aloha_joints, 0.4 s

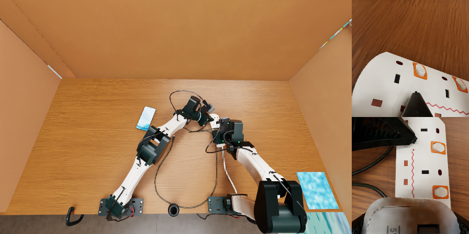R joints 1 86 39 -9 -5 -8, 352 -242 64, 58 8 -81, 15 -99 1, 66. L joints -35 153 118 -5 47 1, 441 -220 39, -1 -89 -45, -87 -22 45, 0. Camera 63 12 851, 44 -2 -90, -1 -100 2
[-0.616, 2.677, 2.066, -0.089, 0.827, 0.013, 0.00, 0.017, 1.494, 0.689, -0.151, -0.086, -0.138, 0.68]

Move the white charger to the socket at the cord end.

[-0.617, 2.704, 2.064, -0.116, 0.803, 0.016, 0.00, 0.019, 1.563, 0.640, -0.108, -0.079, -0.130, 0.54]
